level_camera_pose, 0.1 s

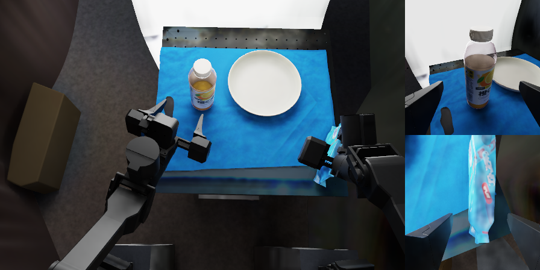R 311 752 177, 13 94 31, 92 1 -40, 62. L -44 683 278, 38 26 89, 92 0 -40, 86. Camera 844, 0 95 31, 100 0 0
R578688294513594531592501460062 L489671319538526589592500460086

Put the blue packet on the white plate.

R578690295513594530591501460064
